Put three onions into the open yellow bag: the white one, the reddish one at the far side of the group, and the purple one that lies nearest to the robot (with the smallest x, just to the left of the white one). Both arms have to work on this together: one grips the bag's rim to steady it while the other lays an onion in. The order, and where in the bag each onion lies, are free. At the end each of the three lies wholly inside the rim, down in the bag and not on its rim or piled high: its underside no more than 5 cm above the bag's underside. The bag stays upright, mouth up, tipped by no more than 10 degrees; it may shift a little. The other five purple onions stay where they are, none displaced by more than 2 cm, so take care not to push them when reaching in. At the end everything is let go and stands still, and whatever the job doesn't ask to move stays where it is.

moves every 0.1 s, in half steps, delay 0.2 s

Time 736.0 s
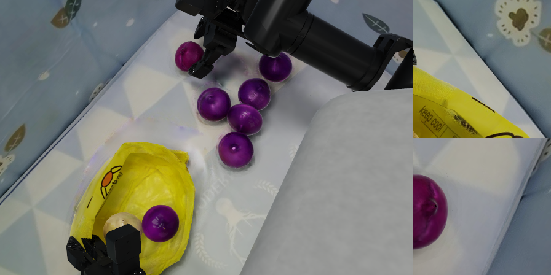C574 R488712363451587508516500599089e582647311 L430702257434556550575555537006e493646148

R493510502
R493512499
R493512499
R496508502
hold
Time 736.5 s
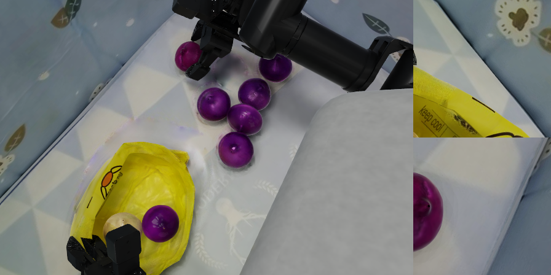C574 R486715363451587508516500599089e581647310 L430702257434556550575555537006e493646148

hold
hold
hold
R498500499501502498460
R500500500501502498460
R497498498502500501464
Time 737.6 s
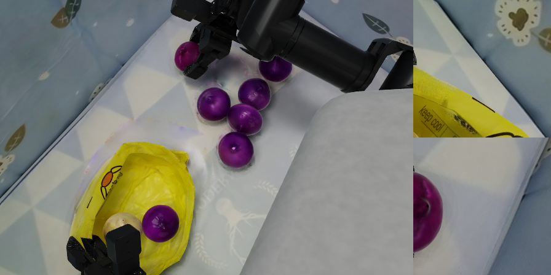C574 R486715364451587509517500599072e580647311 L430702257434556550575555537006e493646148

R496444505503492505490
R499436504502492504490
R497416498501488506490
R495400493502482507490
R488410473504476508490
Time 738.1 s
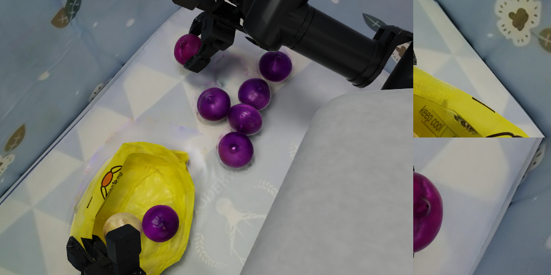C574 R487702362449586504509501600072e584644315 L430702257434556550575555537006e493646148

R486430456503474505490
R486458438502474501490
R484472436503474500490
R486486430501474498490
R486490430501474498490
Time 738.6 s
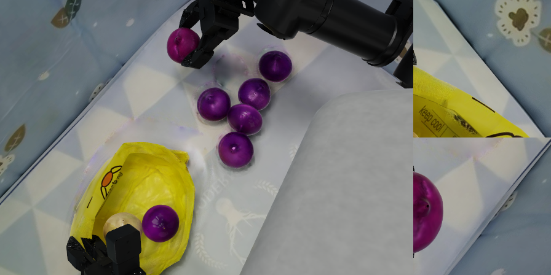C574 R484686352446584495490499599072e588639320 L430702257434556550575555537006e493646148

R485492429503474500490
R483494431503474500490e493502499
R485494429501476498490
R483494428501476498490
R483492428503474500490
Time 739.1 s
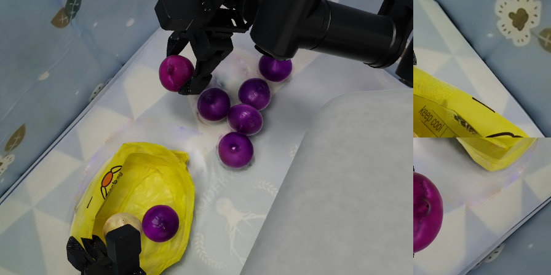C574 R480685335449585484467498594072e587637322 L430702257434556550575555537006e493646148

R483492428503474500490
R485494429503474500490
R483492431503474500490
R483492428503474500490
R483492428502474501490
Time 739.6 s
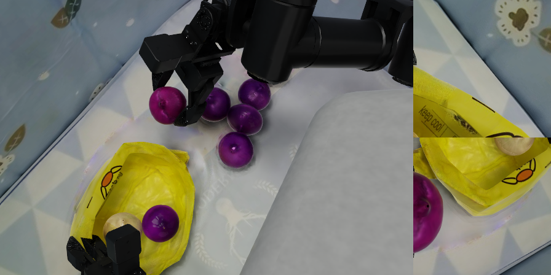C574 R476683314456586473445497583072e582636324 L430702257434556550575555537006e493646148

R484494426502474501490
R485494429503476500490
R483494428503474500490
R483498428503474500490
R485514435506478499490
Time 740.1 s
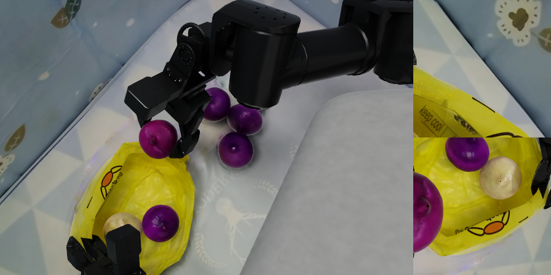C574 R472682296463586466427496569072e574636324 L430702257434556550575555537006e493646148

R487528439508478496490
R490548454511484496490
R490560467512488497490e473514479
R498572480512494494490
R501574486511498493490
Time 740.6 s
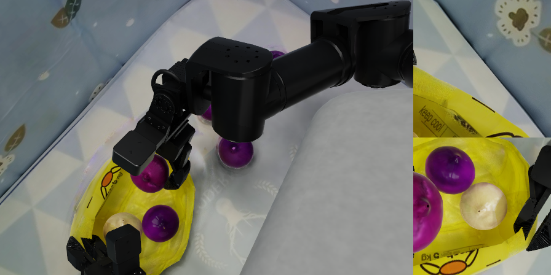C574 R469688284469589467418492556072e566636323 L430702257434556550575555537006e493646148

R503546492507500495490
R502538494505498497490
R497542498510500497490
R501546496508500496490
R501526493
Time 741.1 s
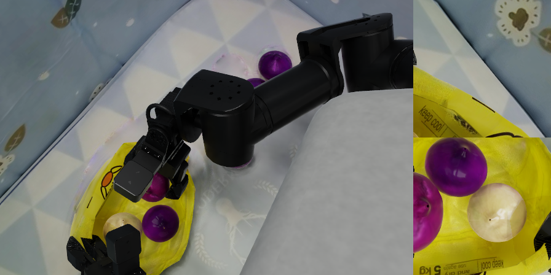C574 R468702282473593474416491554072e563639319 L430702257434556550575555537006e493646148

R501522498504500498490
R500522497
R501522496504498498490
R500520497
R500514497
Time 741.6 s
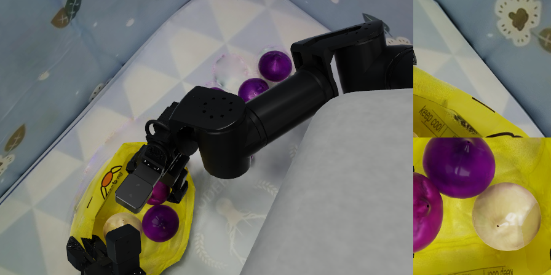C574 R469710281475594478416490553072e561640317 L430702257434556550575555537006e493646148

R500512500503500500490
R500514497
R500514497
R500514497503500500490
R501510498
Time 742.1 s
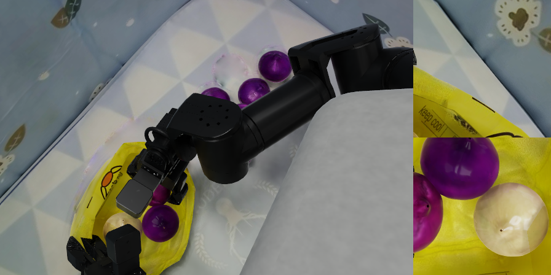C574 R468712281475595480416489552072e561641316 L430702257434556550575555537006e493646148

R501504496
hold
hold
R501502498500500500514
R501502498500500500509
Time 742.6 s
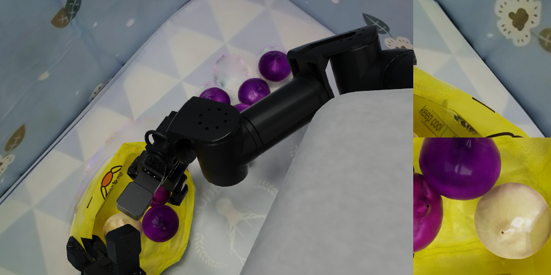C574 R468713281475595481415489552072e560641315 L430702257434556550575555537006e493646148

R501502498498500499507
hold
hold
hold
hold
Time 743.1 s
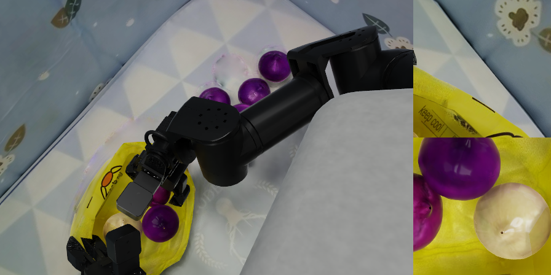C574 R468714281476595480415489552080e561641316 L430702257434556550575555537006e493646148

R502476501496502502500
R502452504490502503500
R499434507488500503500
R500426510489500504500
R495440509491502505500
R500442510491502505500 L500500500500500500527
R504434511488502506500 L500500500500500500527
